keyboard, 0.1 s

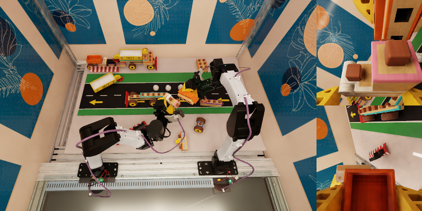R 140 724 492, -84 54 -2, 53 84 -13, 51. L 45 741 444, 29 -6 96, 54 84 -11, 63. Camera 943, 0 87 50, 100 0 0

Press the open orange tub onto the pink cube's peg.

R> x41 L> x41
